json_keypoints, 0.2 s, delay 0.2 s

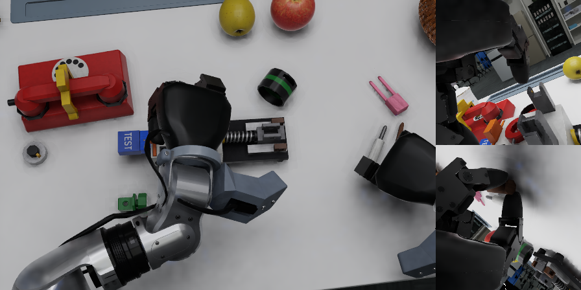R 259 -243 12, 37 -16 -92, 41 91 1, 15, tips 5 73 125, 4 95 121, -41 42 60. L 321 47 109, 30 30 -91, -88 46 -14, 80, tips -3 -39 120, -5 -135 127, -40 -49 61. Camera 54 30 776, 34 -3 -94, -8 -100 0
{"right": {"points": [215.3, -224.6, 122.0, 252.1, -259.2, 11.8, 266.3, -227.5, 12.0], "thumb": [5.3, 73.3, 125.4], "index": [4.1, 95.1, 120.8], "middle": [-40.9, 41.8, 59.8]}, "left": {"points": [284.8, 11.3, 217.4, 276.6, 70.6, 101.9, 364.7, 24.4, 115.6], "thumb": [-2.5, -38.7, 119.6], "index": [-5.4, -134.5, 126.8], "middle": [-39.6, -48.8, 60.6]}}

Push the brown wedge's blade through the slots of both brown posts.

{"right": {"points": [215.3, -224.4, 122.1, 255.1, -252.4, 11.9, 263.2, -234.1, 12.0], "index": [4.1, 95.2, 120.8]}, "left": {"points": [316.1, 15.1, 212.3, 279.9, 58.5, 94.0, 383.9, 40.0, 102.8], "thumb": [-2.4, -39.2, 119.7], "index": [-5.2, -133.9, 126.9]}}
